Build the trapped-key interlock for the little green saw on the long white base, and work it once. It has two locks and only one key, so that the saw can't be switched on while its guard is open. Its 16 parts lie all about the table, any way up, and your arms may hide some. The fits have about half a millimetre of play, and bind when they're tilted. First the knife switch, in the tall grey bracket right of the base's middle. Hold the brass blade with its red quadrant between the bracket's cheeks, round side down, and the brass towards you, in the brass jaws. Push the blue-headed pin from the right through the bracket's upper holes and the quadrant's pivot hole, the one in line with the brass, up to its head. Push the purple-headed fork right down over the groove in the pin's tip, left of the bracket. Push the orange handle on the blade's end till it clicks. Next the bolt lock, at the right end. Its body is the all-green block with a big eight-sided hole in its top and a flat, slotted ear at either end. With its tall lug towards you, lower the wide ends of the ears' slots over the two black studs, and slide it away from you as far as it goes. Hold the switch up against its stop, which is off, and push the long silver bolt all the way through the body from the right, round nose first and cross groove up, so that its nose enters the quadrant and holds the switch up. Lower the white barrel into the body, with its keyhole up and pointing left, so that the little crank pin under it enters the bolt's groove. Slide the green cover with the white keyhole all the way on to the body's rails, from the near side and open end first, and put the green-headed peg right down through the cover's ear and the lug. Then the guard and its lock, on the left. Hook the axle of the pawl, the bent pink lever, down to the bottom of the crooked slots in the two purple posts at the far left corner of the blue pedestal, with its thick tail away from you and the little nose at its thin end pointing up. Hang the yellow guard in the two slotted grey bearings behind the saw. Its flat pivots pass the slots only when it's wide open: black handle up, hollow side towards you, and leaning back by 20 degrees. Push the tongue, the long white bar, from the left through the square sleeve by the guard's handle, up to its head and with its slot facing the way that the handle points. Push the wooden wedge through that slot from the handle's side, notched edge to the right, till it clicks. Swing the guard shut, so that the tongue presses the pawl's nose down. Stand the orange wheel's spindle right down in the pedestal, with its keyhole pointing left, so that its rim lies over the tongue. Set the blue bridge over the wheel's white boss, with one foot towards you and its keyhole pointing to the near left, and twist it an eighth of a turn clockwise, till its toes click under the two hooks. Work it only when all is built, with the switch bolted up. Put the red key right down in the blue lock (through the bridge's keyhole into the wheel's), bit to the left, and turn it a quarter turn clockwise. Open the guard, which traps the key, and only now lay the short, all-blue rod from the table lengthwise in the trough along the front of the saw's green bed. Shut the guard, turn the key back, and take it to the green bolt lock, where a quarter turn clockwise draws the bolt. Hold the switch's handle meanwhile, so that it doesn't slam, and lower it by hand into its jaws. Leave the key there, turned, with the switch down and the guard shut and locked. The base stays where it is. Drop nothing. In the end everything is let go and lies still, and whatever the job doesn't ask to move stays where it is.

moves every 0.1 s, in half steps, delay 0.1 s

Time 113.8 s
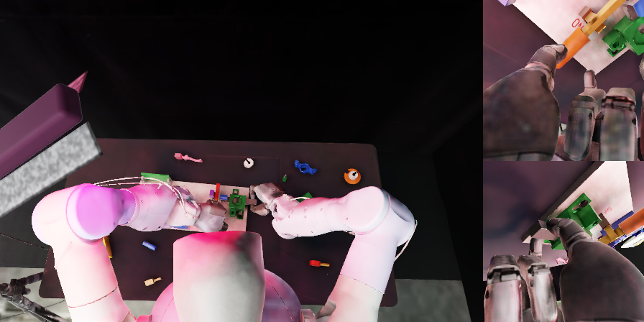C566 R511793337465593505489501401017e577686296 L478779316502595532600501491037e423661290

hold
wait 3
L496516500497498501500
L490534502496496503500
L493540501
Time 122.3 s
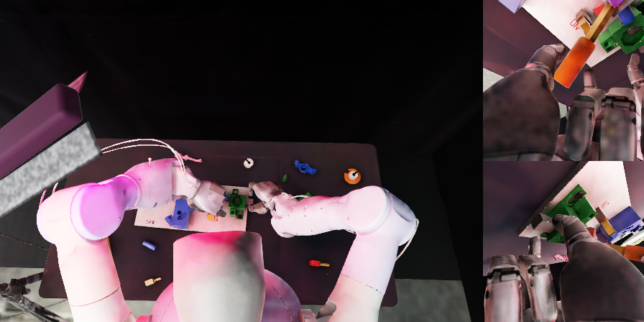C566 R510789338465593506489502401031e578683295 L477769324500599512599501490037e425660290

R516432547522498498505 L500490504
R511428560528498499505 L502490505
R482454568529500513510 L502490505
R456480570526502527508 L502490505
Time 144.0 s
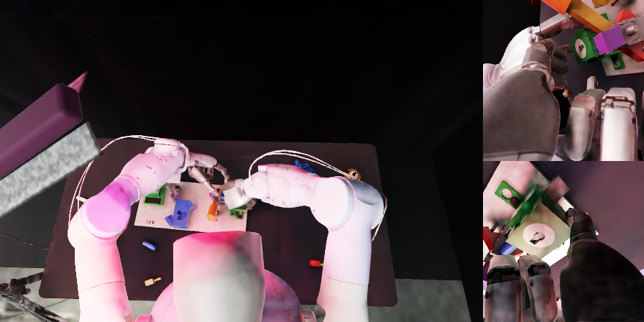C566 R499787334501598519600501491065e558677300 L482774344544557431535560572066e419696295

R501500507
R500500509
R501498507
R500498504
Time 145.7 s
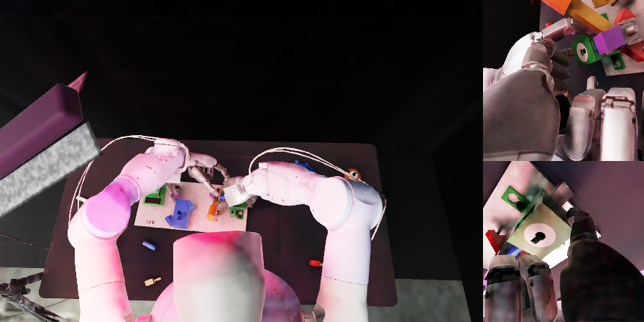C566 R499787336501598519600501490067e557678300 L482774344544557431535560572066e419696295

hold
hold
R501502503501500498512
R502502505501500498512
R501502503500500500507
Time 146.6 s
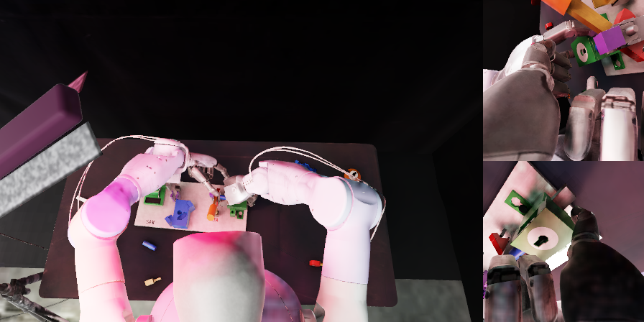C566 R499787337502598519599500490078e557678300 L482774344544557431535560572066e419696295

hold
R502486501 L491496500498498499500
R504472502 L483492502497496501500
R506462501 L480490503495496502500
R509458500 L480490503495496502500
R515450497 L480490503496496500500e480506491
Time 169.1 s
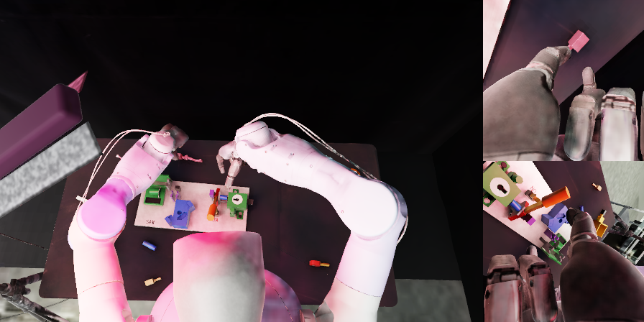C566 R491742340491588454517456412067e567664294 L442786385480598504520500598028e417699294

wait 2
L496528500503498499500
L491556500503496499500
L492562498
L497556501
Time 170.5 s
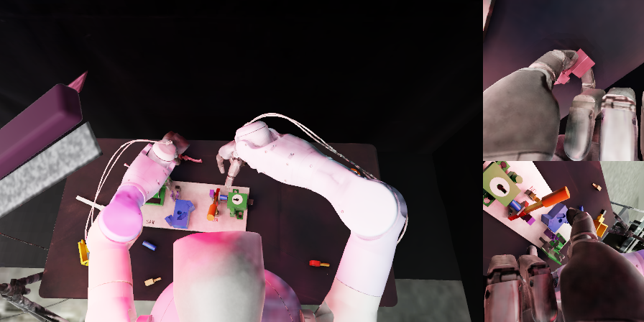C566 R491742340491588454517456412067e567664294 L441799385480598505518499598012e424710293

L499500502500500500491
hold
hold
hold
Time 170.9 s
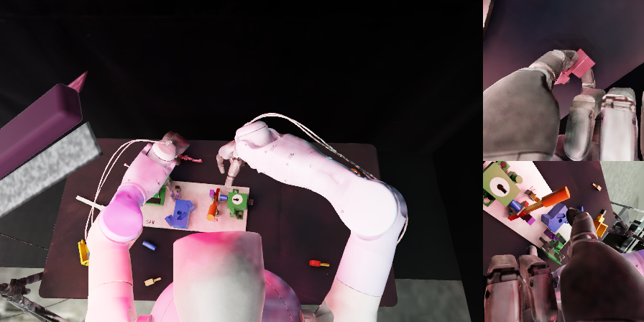C566 R491742340491588454517456412067e567665294 L441799385480598505518499598012e423708293

hold
R484514501497510514500 L502470496500504500491
R470528502497520528500 L501438494502508501491
R468534501496522529500 L496414482505524503491
R468534501496522529500 L497406467507542504491
R466534500498522530500 L497406458511552506491
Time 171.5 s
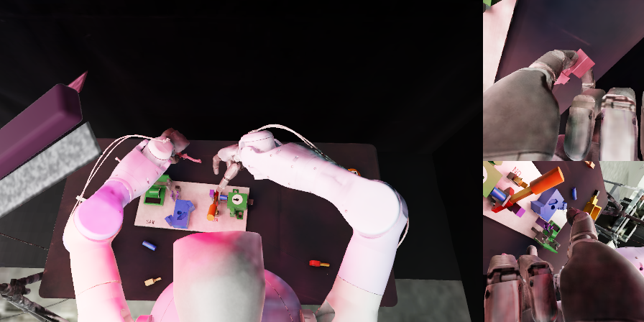C566 R485748340469584455513457411067e570671295 L442786382480598509533498595012e413696292

R468534501498522530500 L498410452511558508491
R468534501495522531500 L500426448510562507491
R468534501495524531500 L500440448510564507491
R468534501498524530500 L501468446511566508491
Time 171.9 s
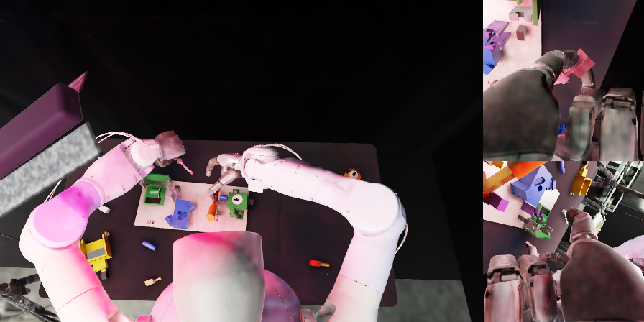C566 R478755341444572461508457410067e574681296 L443769371483595525571494570012e401681286

R466534500498522530500 L501486446512566507491
R466534500496522529500 L502512445510564507491
R468534501496522529500 L501532446510564507491
R468534501497522532500 L502558445510566507491
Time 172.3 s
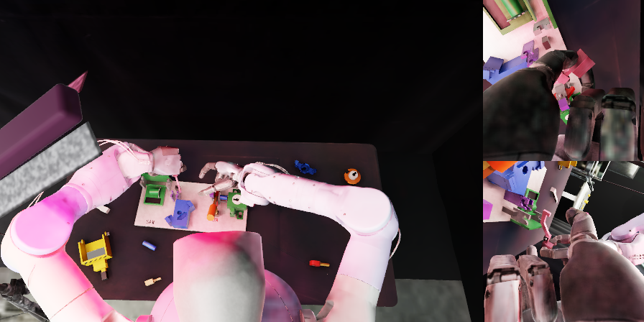C566 R470762341423556471503457410067e574693297 L443768359494592539596494527012e397677283

R466534500497522532500 L504574446510564507491e519520519
R479520500498512517500 L503546468504536505491e519508515
R496506500 L502510492500508500491
hold
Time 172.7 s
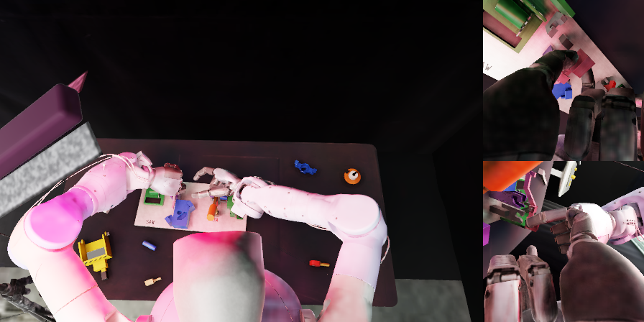C566 R465767341412542479500455411067e573704296 L444778350505590544600498493012e399679285

hold
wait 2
L497508501
L496514500
L494518499
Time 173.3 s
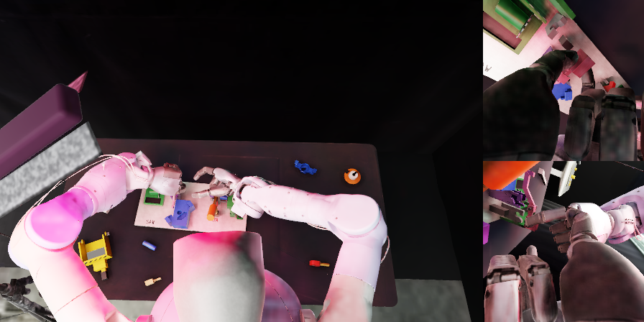C566 R465767341412542479500455410067e573704296 L444779351505590544600497493012e399680285

L496518500499500502491
L498510499e511498508
Le509494505
hold
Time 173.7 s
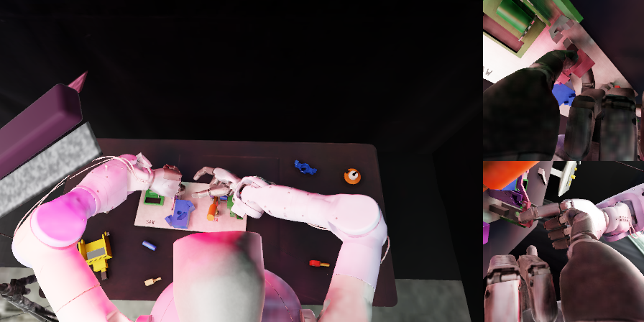C566 R465767341412542479500455411067e573704296 L443782350505590544600498493012e400681286

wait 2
L500502500
L501506498
L501508498
L500508500
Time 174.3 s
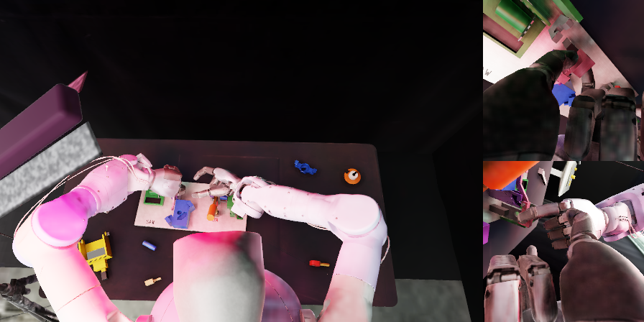C566 R465767341412542479500455411067e573704296 L443783350505590544600498493012e401681286

L499506502
L500506500
L500506500
L500506500
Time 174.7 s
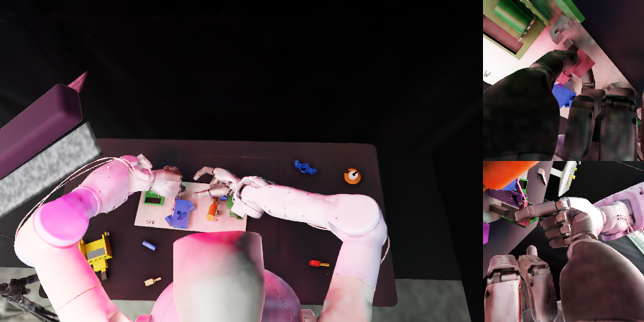C566 R465767341412542479500455411067e573704296 L443784350505590544600498493012e401682286

L500506500
L500506500
L500508500e510500507
L498508499e511500508
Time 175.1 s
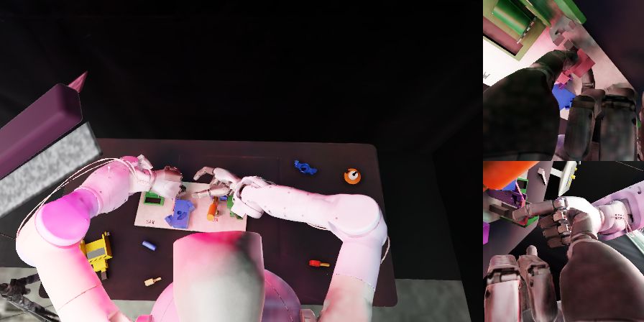C566 R465767341412542479500455411067e573704296 L443785350505590544600498494012e401683287

L501506498
L499506497
L500506496
L498506495
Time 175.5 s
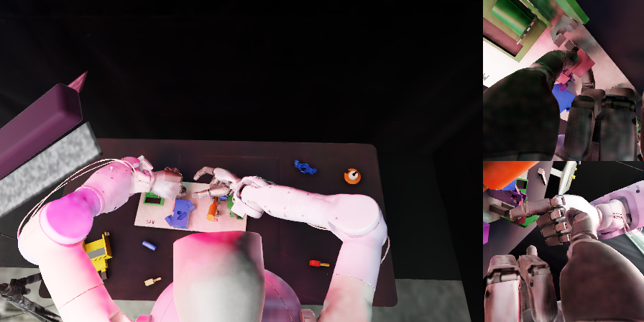C566 R465767341412542479500455411067e573704296 L443786350505590544600498493012e403683287

L500500500
L500500500
hold
hold
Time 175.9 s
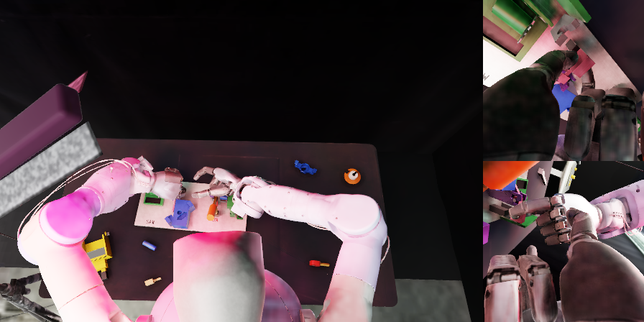C566 R465767341412542479500455411067e573704296 L443787350505590544600498493012e402683287

hold
L499502497
L497504496
L498504495
L498504495
L498504495
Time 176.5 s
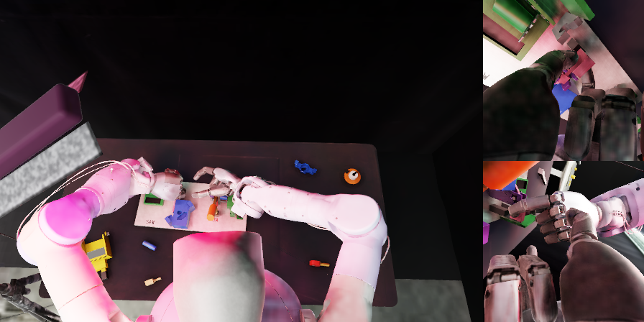C566 R465767341412542479500455411067e573704296 L443787349505590544600498493012e402683287

L498504495
L499504497
hold
hold
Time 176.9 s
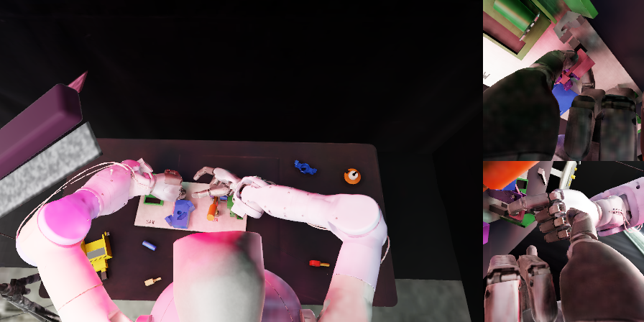C566 R465767341412542479500455411067e573704296 L443787348505590544600498494012e402683287

hold
hold
L499502497500500500514
L499502497500500500507
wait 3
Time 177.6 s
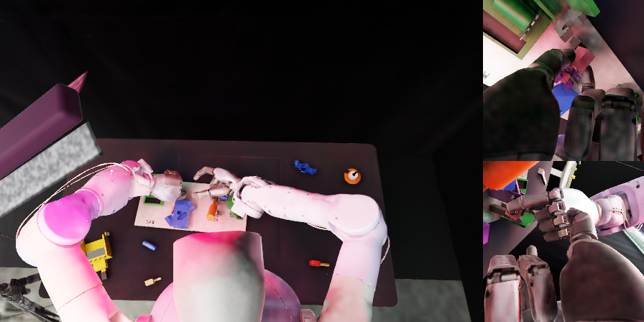C566 R465767341412542479500455411067e573704296 L443788348505590544600498493017e401683287

hold
L499498502500500500511
L499496502500500500511
L499496502500500500506
hold
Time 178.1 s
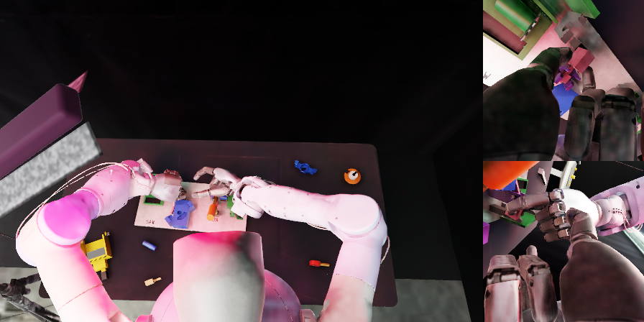C566 R465767341412542479500455411067e573704296 L442787348505590544600498494025e401683287

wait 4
L500482500
L499464497
L484452492498492495500
L468446483497482489500
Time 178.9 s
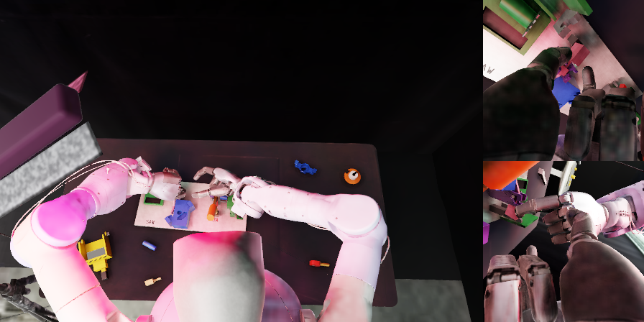C566 R465767341412542479500455411067e573704296 L442782348505590543600497494025e399680284

L440452473496462478500
L416462467495444466500
L410470466492436464500
L414474466491434466500
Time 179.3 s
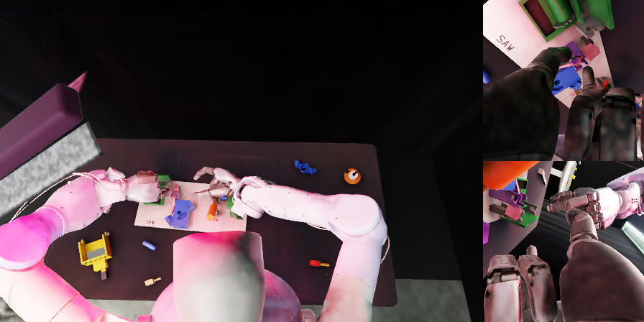C566 R465767341412542479500455411067e573704296 L428773342509590542594479526025e385676269

L411480462491432470500e430526379
L408484460489430474500e439538366
L403490453486432479500
L401496448483434484500
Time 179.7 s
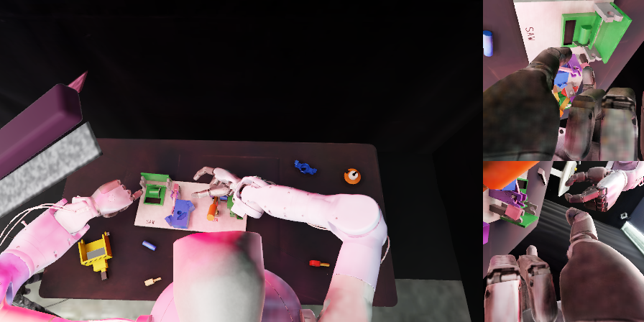C566 R465767341412542479500455411067e573704296 L408769333507592539563466570025e372683243

L408502438481438488500
L414506432481440490500
L419514421480438496500e527538397
L429522413477440501500e521492421
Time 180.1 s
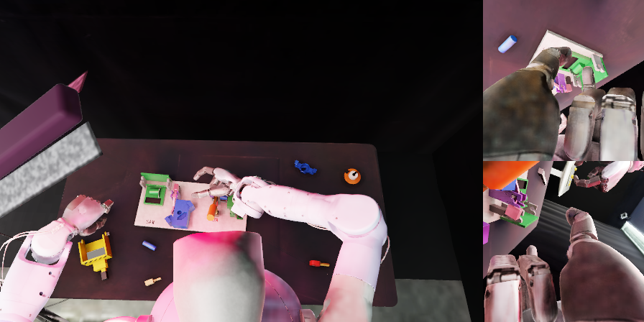C566 R465767341412542479500455411067e573704296 L389770320498596526522475594025e373706211

L448534402473444504500
L463538399474446507500
L491542398475452509500e518472449
L511546397477456510500e509456466
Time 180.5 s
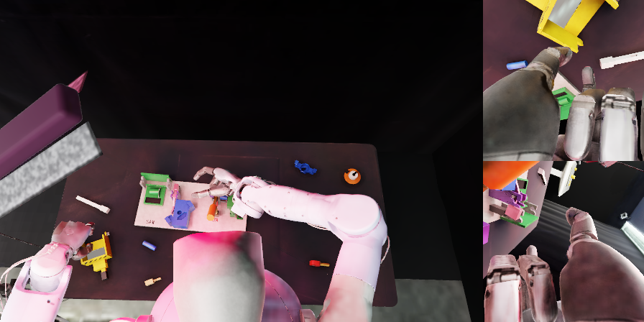C566 R465767341412542479500455411067e573704296 L379777299488599505482493598025e378705196

L511528440486476506500
L502508483495494502500
hold
hold
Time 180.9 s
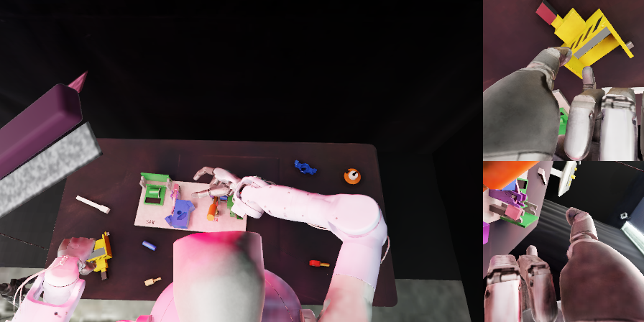C566 R465767341412542479500455411067e573704296 L380781289484599494467500595025e379700192

hold
L496526498
L492552498
L494556499e471474550
L496550500e469468558
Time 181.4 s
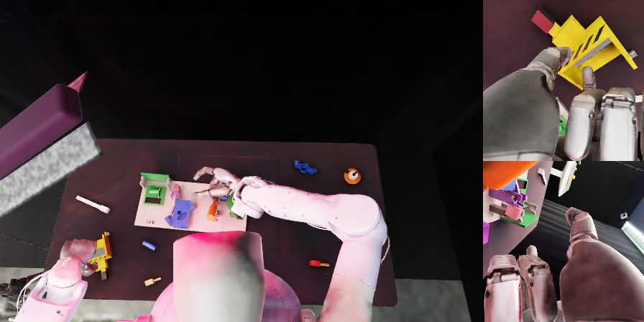C566 R465767341412542479500455411067e573704296 L379788289484599494467500594025e377700195

L500532500497502501487
L504510502499500502487
L504504502500500500490
L504504502
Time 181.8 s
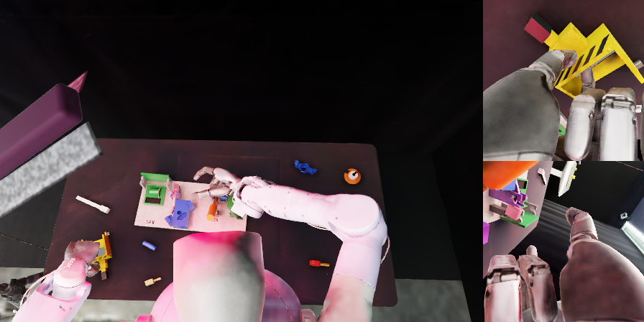C566 R465767341412542479500455411067e573704296 L379794289484598494467501594011e373696203

L501502503500500500492e494488515
L500500500500500500494e494488511
hold
hold
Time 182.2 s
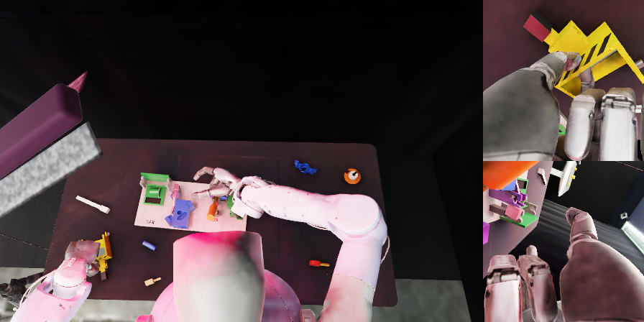C566 R465767341412542479500455411067e573704296 L379794289484598494467501594005e373695204

hold
hold
hold
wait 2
L500478500
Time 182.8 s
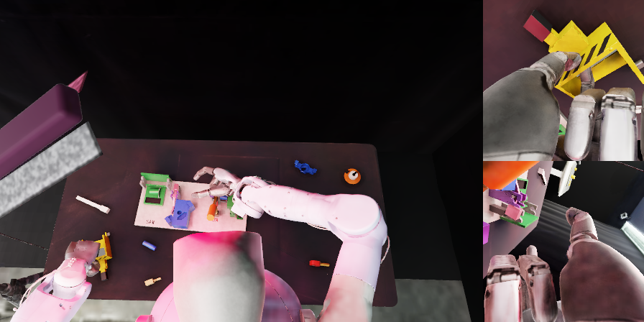C566 R465767341412542479500455411067e573704296 L379794289484598493467501594005e373695204

L500454500
L497448501
L497448501e507478479
L500470500e501478494
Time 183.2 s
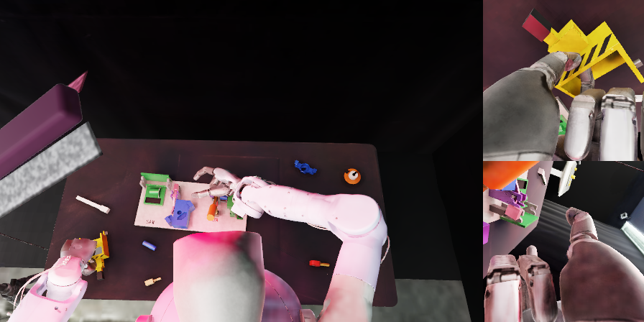C566 R465767341412542479500455411067e573704296 L379785289484598493467501595004e375694199

L501494498
hold
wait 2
L539502521502494471498
L581502538500488441498
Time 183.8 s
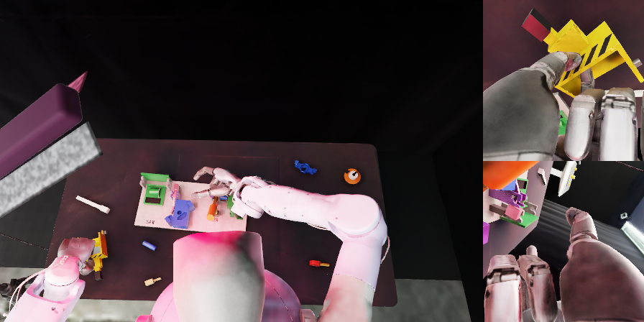C566 R465767341412542479500455411067e573704296 L381783290489599493466503594004e375692199

L592488553501486433498
L589478558503484434498e481498553
L583466562504482437498e483492554
L577458563502480440499
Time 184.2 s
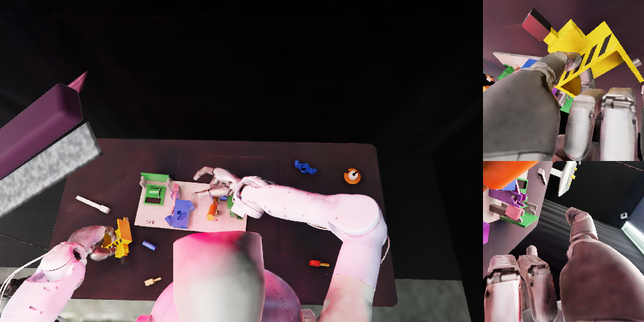C566 R465767341412542479500455411067e573704296 L400780300538593496461520590004e371694208

L567450569503476443499
L562446571503474443499
L551442574500472441499
L545440578497468442499
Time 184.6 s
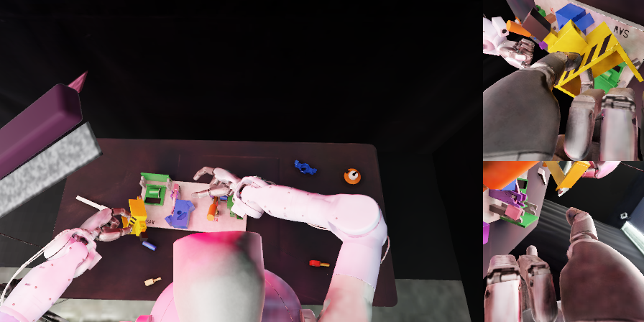C566 R465767341412542479500455411067e573704296 L415769315574567508457538582004e369693219

L536442582493464444499
L529444583490462445499
L521452581487460448499
L513462579481458449499
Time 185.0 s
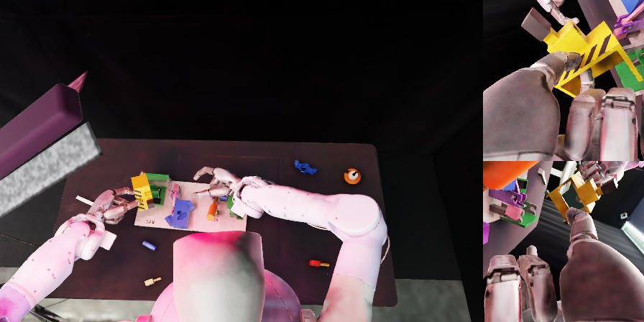C566 R465767341412542479500455411067e573704296 L422757333590532529457562566004e369690232

L505472575477456454499
L502482569475456457499
L499494563471454460499
L496502559469452461499
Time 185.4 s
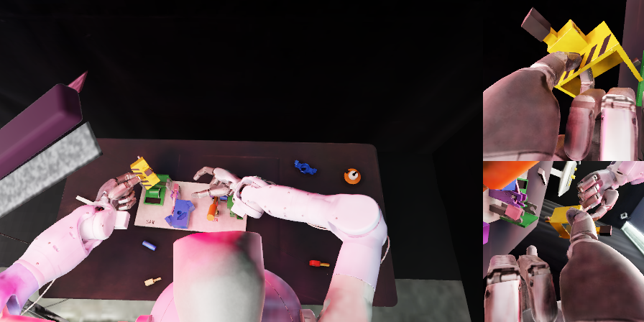C566 R465767341412542479500455411067e573704296 L423752348582508556465585538004e371688244

L497512548467452464499
L499518540464452470499
L502524530462450473499
L504526522460448477499
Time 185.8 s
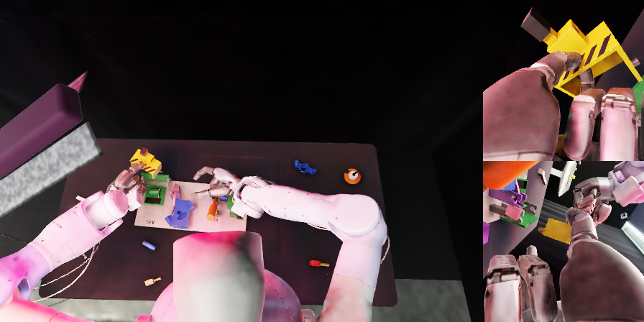C566 R465767341412542479500455411067e573704296 L422755358557509582481598503004e374688254

L511530506458448480499
L516530495458448485499
L512520495477472492499
L507504499496496500499
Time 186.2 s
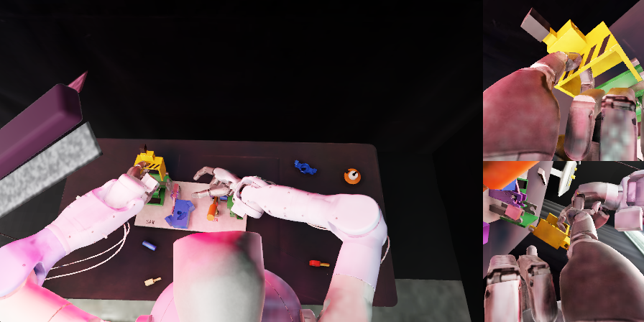C566 R465767341412542479500455411067e573704296 L423761359527528592500596471004e378689262

hold
hold
hold
L496506498494500499499
L494512494487500500499
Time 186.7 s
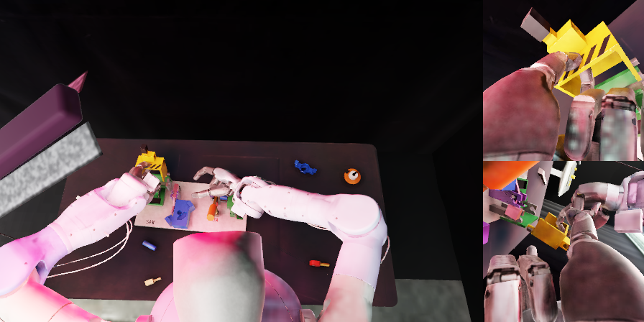C566 R465767341412542479500455411067e573704296 L424761359526530592500595469004e379690263

L493512492484500501499
L492516489484500501499
L494516490488500501499e508478511
L494514490493500501499e507480508
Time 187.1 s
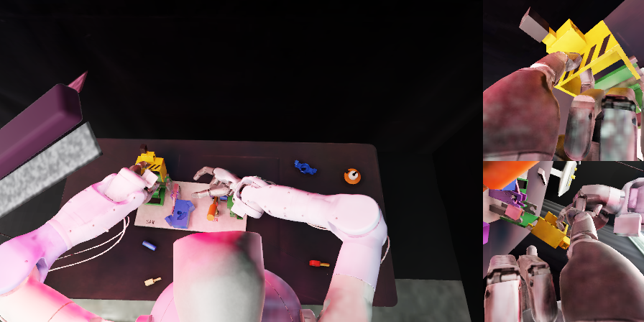C566 R465767341412542479500455411067e573704296 L423762359527536589500593462004e379688264

L497514489
L497514489
L497514489
L497514489
L497514489
L497514489
L498522483486498501499
L501528476478498502499
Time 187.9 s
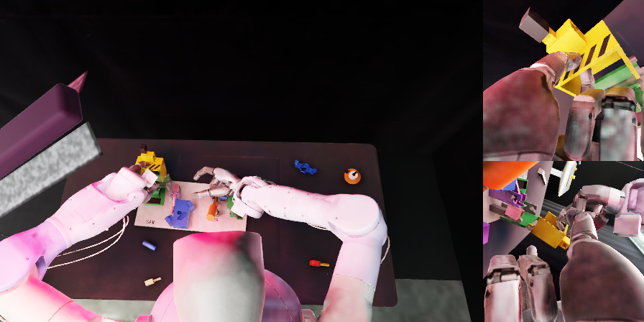C566 R465767341412542479500455411067e573704296 L423762359526537589500592461004e380686266

L501528476481498501499
L500526478487498500499e505490507
L500500500500500500499
hold
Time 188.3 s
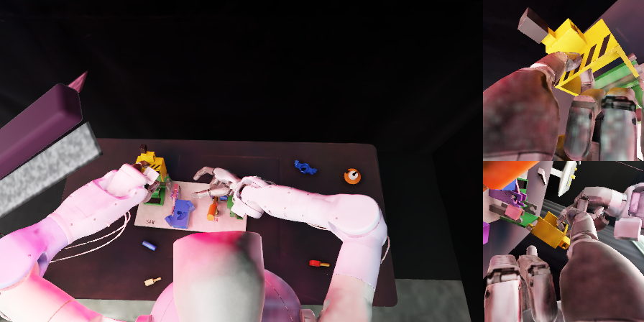C566 R465767341412542479500455411067e573704296 L423762359525541588500591458004e381684267

L500504496
L500502496
L500502496
L500504496
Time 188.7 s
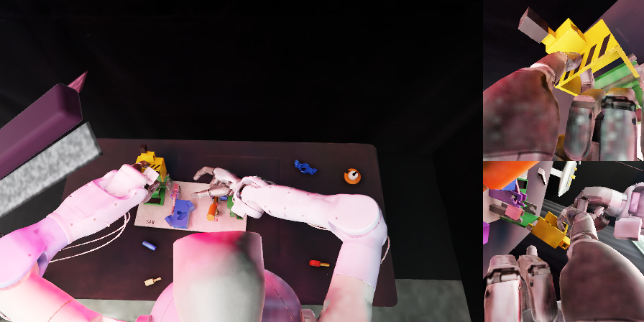C566 R465767341412542479500455411067e573704296 L423761359525541588500591458004e381684267

L500504496
L499504497
L499498497
L499492497
L499492497496500500499
L498494499493500501499e514466512
